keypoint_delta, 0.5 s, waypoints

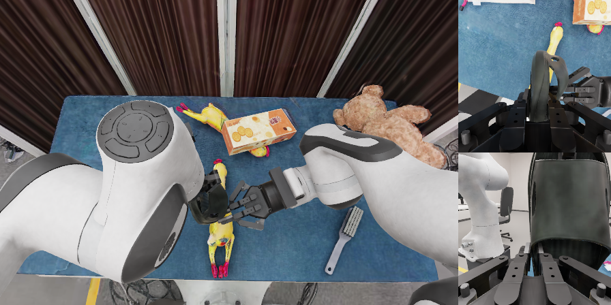R -9 695 112, -93 6 -37, -37 -1 93, 8. L -73 564 131, 3 100 4, 94 -5 33, 15. Camera 890, 0 93 37, 100 0 0

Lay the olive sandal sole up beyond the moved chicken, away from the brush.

R497499500517501461487500534 L500499499487501497516500507
